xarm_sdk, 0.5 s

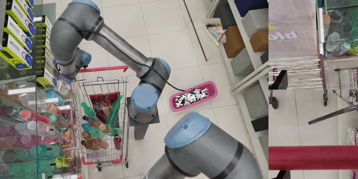R 397 -678 -243, -1 0 -100, 100 -3 -1, 87. L 371 303 436, 48 0 -88, -3 -100 -2, 88. Camera 78 -1 1015, -5 -35 -94, -99 13 0
right.set_servo_cartesian([396.8, -677.9, -243.2, -179.3, 0.2, 88.4])
right.set_gripper_position(848)
left.set_servo_cartesian([370.6, 302.8, 436.1, -178.9, -28.8, -2.4])
left.set_gripper_position(850)

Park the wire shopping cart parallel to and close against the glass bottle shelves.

right.set_servo_cartesian([408.6, -663.9, -240.7, -179.6, -0.3, 89.5])
right.set_gripper_position(849)
